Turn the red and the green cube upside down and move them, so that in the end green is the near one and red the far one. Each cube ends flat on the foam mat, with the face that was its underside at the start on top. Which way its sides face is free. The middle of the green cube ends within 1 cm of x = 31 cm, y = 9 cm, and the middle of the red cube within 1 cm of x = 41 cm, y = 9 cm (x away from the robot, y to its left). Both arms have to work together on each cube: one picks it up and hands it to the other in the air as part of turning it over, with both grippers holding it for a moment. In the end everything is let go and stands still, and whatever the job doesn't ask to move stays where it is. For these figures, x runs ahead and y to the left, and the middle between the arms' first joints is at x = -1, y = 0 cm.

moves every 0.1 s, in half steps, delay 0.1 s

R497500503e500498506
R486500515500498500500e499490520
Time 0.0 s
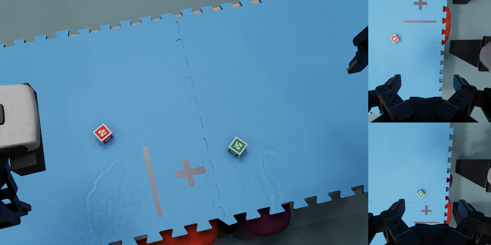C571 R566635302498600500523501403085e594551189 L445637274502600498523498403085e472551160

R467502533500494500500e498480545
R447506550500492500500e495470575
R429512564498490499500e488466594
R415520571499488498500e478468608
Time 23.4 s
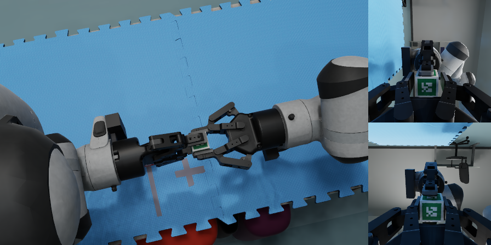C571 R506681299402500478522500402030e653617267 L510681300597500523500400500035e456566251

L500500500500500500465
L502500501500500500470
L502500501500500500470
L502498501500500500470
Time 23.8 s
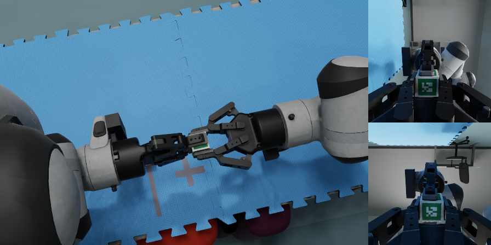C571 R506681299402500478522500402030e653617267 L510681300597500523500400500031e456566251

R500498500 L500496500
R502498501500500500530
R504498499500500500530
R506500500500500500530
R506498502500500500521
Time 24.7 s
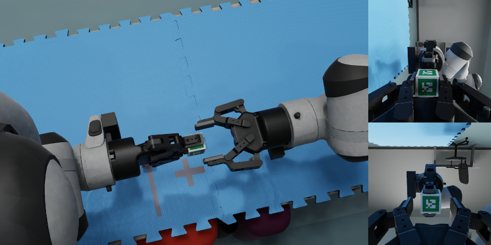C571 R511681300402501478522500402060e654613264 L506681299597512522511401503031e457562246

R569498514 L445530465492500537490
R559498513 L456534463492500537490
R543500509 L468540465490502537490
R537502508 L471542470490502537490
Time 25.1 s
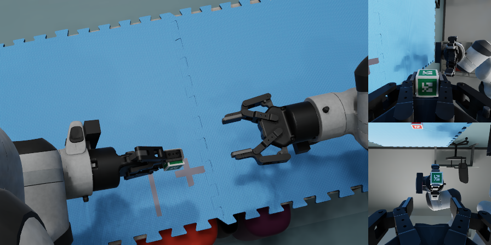C571 R523681303402500478522500402060e657608258 L496689292590539521538408509031e459555236

R530500506 L472544472492500537490
R526500505 L476548473492500539490
R514498504 L483546477490500537490
R506500502 L486546482490500537490
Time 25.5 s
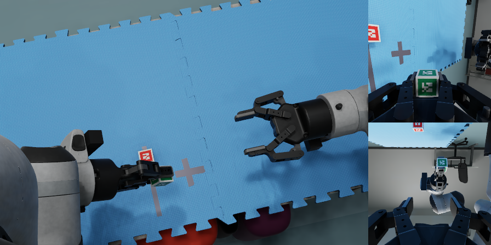C571 R528681304402500478522500402060e658606256 L490698287576563517561422514031e462552231

L486546484492500537490
L488546484492500537490
L491542487492500537490
L490544489490500539490
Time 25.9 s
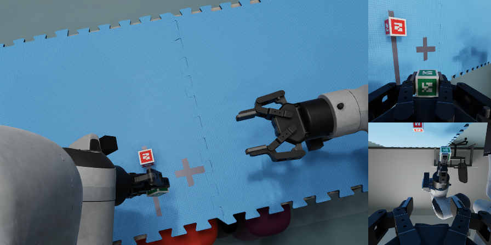C571 R528681304402500478522500402060e658606256 L487708283556582513580443518031e468552231

L494542492490500537490
L495542497492502537490
L495540497492500537490
L494538498492500537490
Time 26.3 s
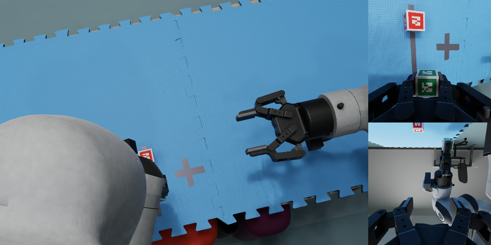C571 R528681304402500478522500402060e658606256 L486716281531595507592468521031e476555236

L498534499490500537490
L496532501490500539490
L498530499491500533490
L497526497496500524490
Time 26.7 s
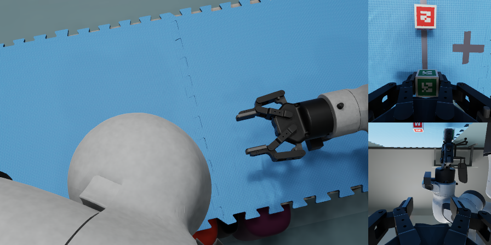C571 R528681304402500478522500402060e658606256 L485723280506600501597494523031e486561240

L494516498496502514490
L495512505
L499512504
L498516501
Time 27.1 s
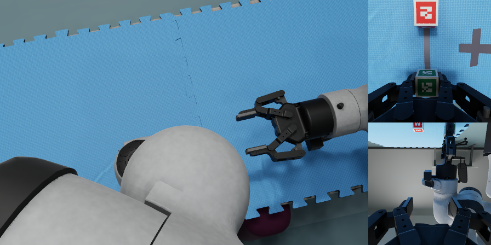C571 R528681304402500478522500402060e658606255 L485726280500600499598500522031e492564241

L499516502
L503516503
L501514502
L499508504
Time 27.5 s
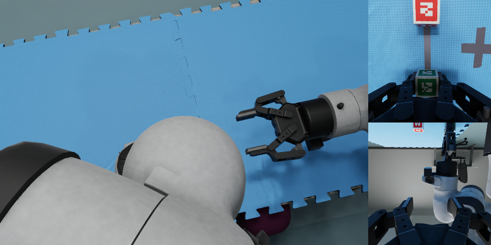C571 R528681304402500478522500402060e658606255 L485729280500600499598500522031e492566243

L501502504
hold
hold
hold
L499498502500500500530
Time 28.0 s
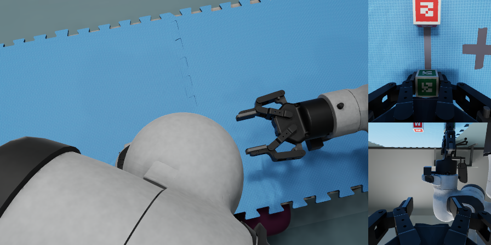C571 R528681304402500478522500402060e658606255 L485729280500600499598500522031e491566244

L500498500500500500530
L500496500500500500530
L501496498500500500522
L501476498500500500514
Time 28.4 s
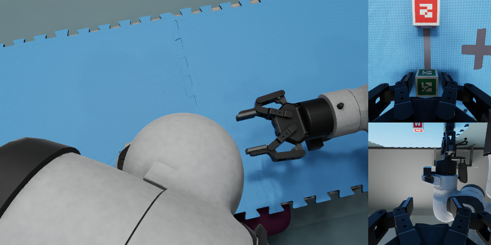C571 R528681304402500478522500402060e658606255 L485728280500600499598500522050e491565243

L498456499500500500506
L501428496
L499416496
L500428494
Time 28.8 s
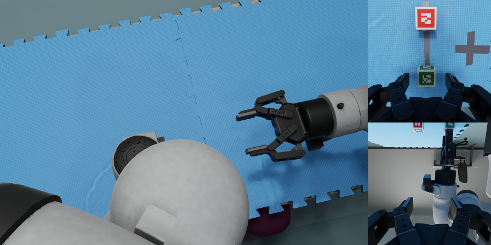C571 R528681304402500478522500402060e658606255 L485716281500600500598500522060e490557232

L497444495
L494476498
L499492498
L499502498
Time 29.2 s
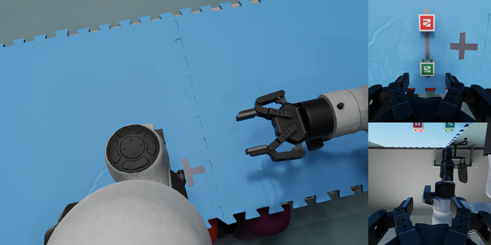C571 R528681304402500478522500402060e658606255 L485708280500600500598500522060e485551222

hold
hold
hold
hold
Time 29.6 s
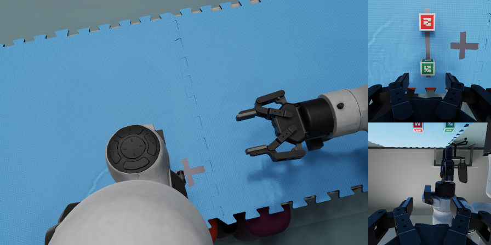C571 R528681304402500478522500402060e658606255 L485709280500600499598500522060e485551223

hold
hold
hold
hold
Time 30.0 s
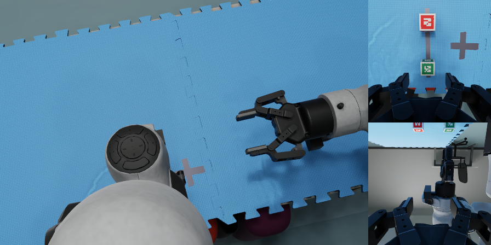C571 R528681304402500478522500402060e658606255 L485709280500600499598500522060e485551223

hold
hold
hold
hold
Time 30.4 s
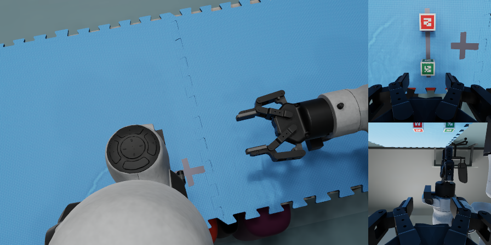C571 R528681304402500478522500402060e658606255 L485709280500600499598500522060e485551223

done
